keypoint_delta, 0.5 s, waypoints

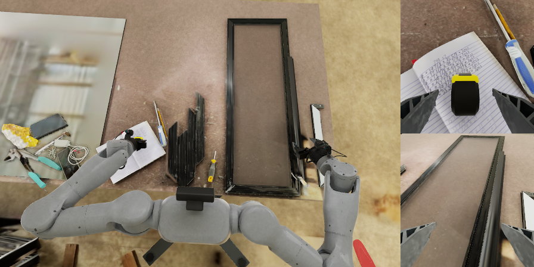R 457 1026 276, -21 65 73, 97 3 24, 82. L -317 1135 301, 3 90 43, 100 -1 -4, 71. Camera 1202, 0 96 29, 100 0 0

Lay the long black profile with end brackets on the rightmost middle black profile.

R595550501538543482544540438 L500433502509500503486497505
